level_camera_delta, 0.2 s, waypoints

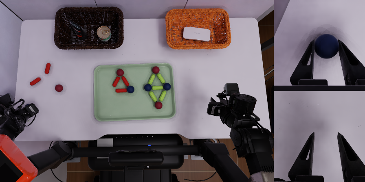R 329 752 79, 0 82 57, 100 0 0, 35. L -495 853 50, -24 87 42, 88 0 48, 35. Camera 874, 0 99 15, 100 0 0

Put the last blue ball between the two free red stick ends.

R500500500500500500501 L501473500508500509465
